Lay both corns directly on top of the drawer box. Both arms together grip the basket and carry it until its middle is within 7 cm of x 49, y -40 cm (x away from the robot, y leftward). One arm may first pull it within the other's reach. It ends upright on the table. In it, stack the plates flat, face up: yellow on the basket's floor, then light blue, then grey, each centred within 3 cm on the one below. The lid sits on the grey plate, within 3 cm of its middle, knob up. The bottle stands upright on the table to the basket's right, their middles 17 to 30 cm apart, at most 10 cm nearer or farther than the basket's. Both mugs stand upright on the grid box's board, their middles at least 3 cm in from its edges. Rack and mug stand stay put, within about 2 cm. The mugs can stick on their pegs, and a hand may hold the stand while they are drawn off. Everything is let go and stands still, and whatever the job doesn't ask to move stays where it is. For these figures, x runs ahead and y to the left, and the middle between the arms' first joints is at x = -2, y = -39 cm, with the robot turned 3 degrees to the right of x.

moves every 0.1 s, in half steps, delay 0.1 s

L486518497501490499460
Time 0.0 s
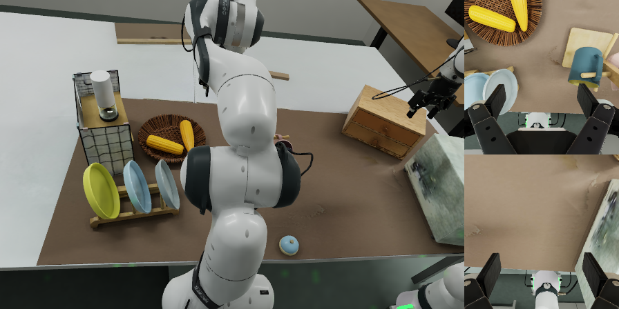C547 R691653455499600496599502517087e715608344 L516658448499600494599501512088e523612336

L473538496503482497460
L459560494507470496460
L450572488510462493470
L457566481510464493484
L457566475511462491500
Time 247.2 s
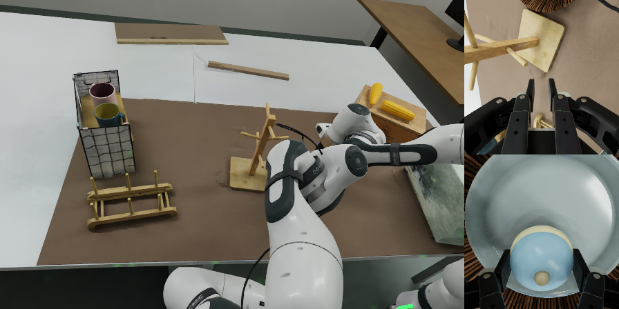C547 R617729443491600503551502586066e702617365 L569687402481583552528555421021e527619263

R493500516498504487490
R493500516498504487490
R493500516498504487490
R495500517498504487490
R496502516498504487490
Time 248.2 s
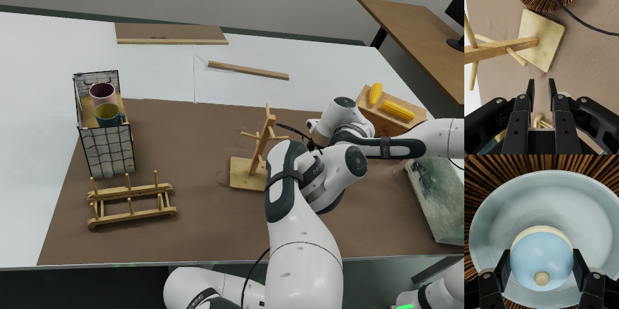C547 R612729447496600499551503586066e699622373 L569687402481583552528555421021e527619263

R511518508501504490490
R513516507503504491490
R511516505503504491490
R510512507503504491490
R511510505504504493490
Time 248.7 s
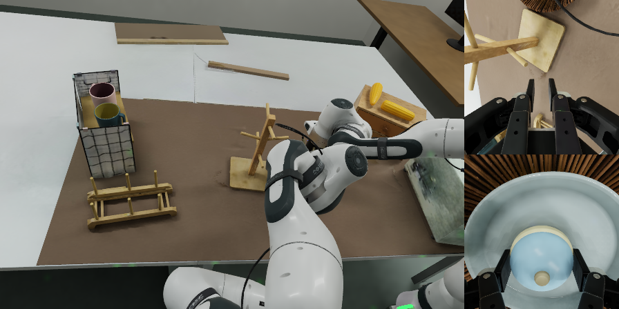C547 R612732447497600498551503586066e698623374 L569687402481583552528555421021e527619263

R511510505504504493490
R511510505504504493490
R511510505504504493490
R511510505503504494490
R510510504503502494490
R510510504
R510510504
R510508504
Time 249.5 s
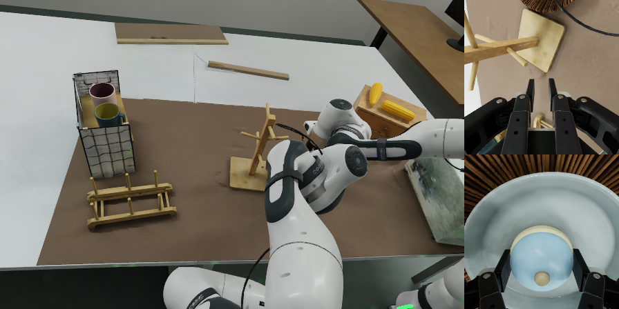C547 R612732447498600500551501586066e698623374 L569687402481583552528555421021e527619263

R510508504
R513510501
R514510500
R518512498
R520514497
R521514495
R524516492
R524516492
R524514492
R521514493
R521514493
R521514493
R521514493
R521514493
R520514491
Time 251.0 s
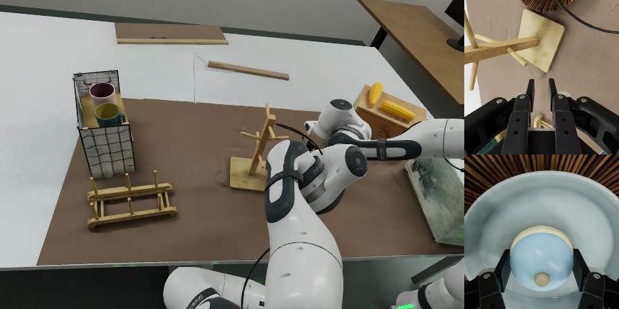C547 R613732448499600500552501585066e698623374 L569687402481583552528555421021e527619263

R510504496
R501496499
R501496499
R503496500
R501496499500500497516 L500500500500500500540
R501496499500500497516 L500500500500500500540
R501496499499500499516 L500500500500500500540
R501496499499500499511 L500500500500500500540
R501496499 L500500500500500500540
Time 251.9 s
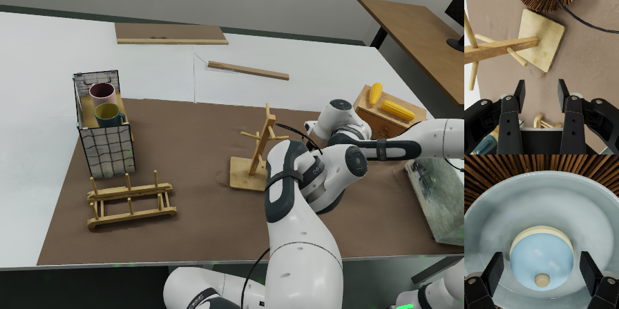C547 R613732448499600500552500586082e698623374 L569687402481583552528555421050e527619263

R500494500 L500500500500500500532
R500496500 L500500500500500500520
L500500500500500500508
hold
hold
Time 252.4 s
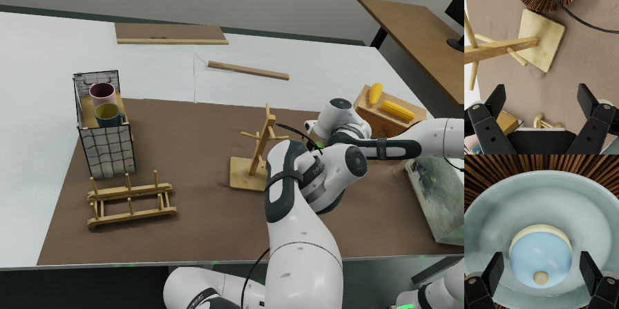C547 R613732448500600500552500585082e698623374 L569687402481583552528555421088e527619263

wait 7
R499476499
R500454500
R503426497500500500505
R506404494500500500505
R507416490500500500505
R514410486
R518412484
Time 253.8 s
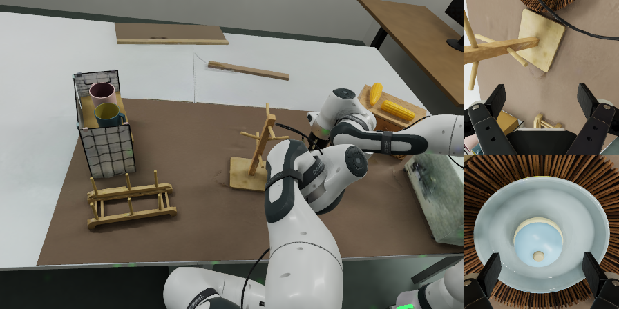C547 R613719449501600501553498585087e698621371 L569687402481583552528555421088e527619263

R521414484
R521422484
R520432486
R517444486
R514454486
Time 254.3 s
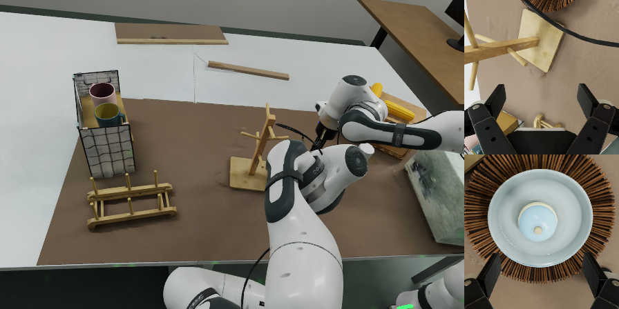C547 R615707448502600501553498585087e700618366 L569687402481583552528555421088e527619263

R512462487496498504500
R510468487496498504500
R510470490
R510472490
R508470489
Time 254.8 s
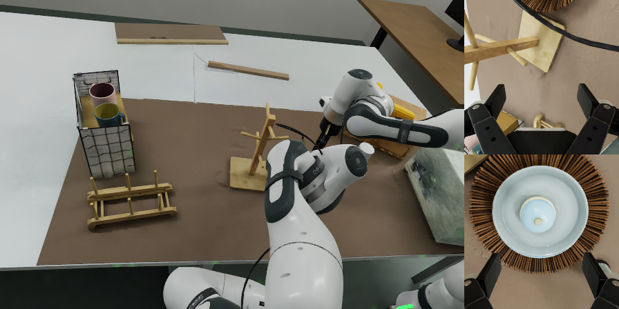C547 R616701447501600501553499585087e700616364 L569687402481583552528555421088e527619263

R508472489
R508476489
R507482490
R507488490
R507490490
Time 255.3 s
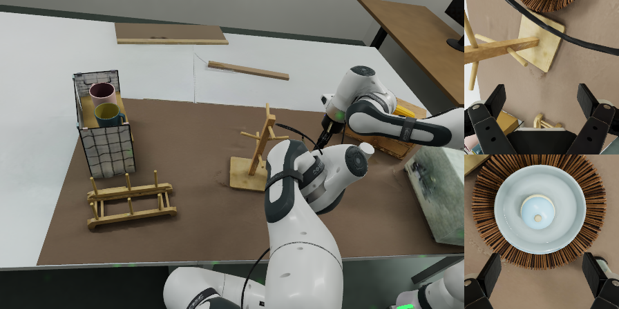C547 R616699447501600501553498585087e701616363 L569687402481583552528555421088e527619263

R507492490
R507492490
R507492493
R507496493
R506500494
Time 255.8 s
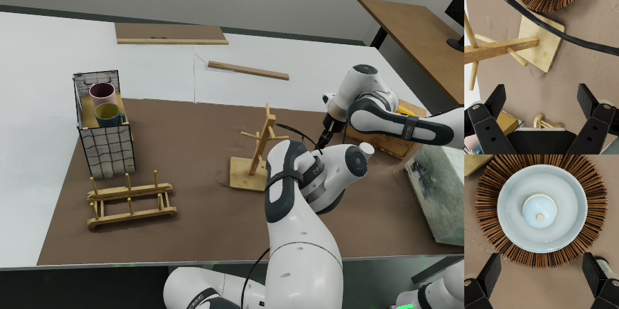C547 R617698447500600499552501585087e701616363 L569687402481583552528555421088e527619263

R503504494
R501504496
hold
hold
hold
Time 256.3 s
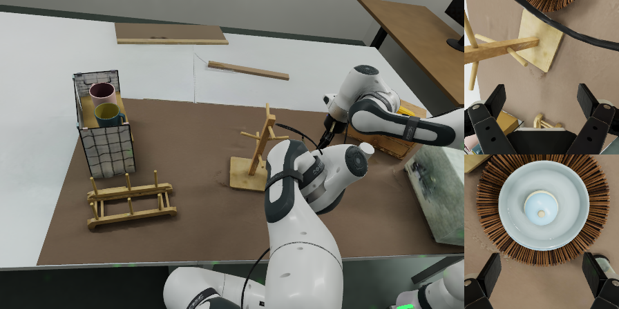C547 R617698446500600499552501585087e701615362 L569687402481583552528555421088e527619263

R499500504
R499500504
R499500504
R497500503
R497500503
R497500503
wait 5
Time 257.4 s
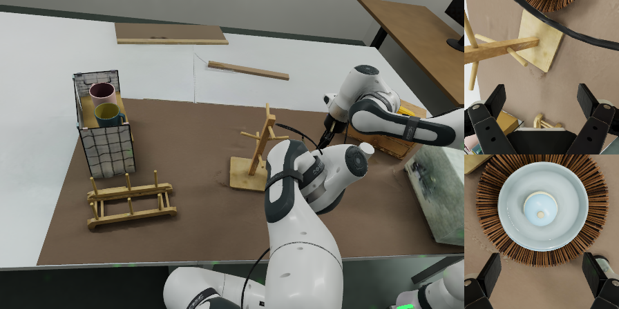C547 R617698446500600500552500585087e701615362 L569687402481583552528555421088e527619263

hold
hold
hold
hold
hold
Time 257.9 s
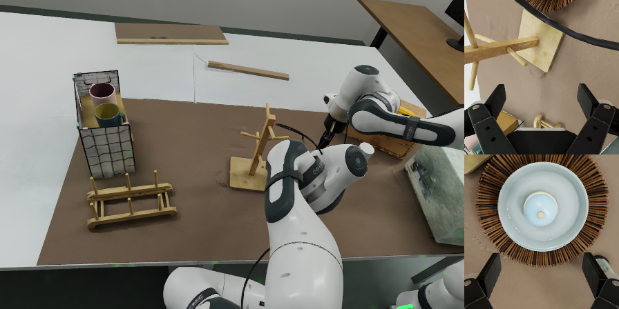C547 R617698446500600500552500585087e701615362 L569687402481583552528555421088e527619263

hold
hold
hold
hold
hold
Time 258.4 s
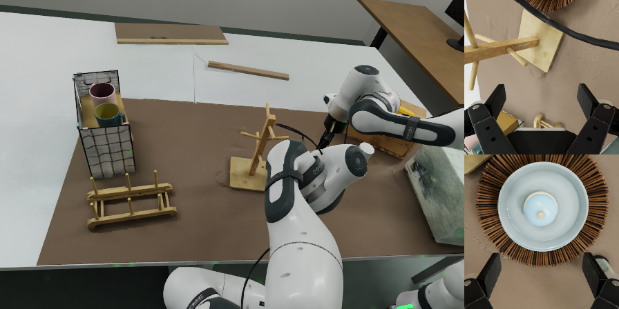C547 R617698446500600500552500585087e701615362 L569687402481583552528555421088e527619263

done
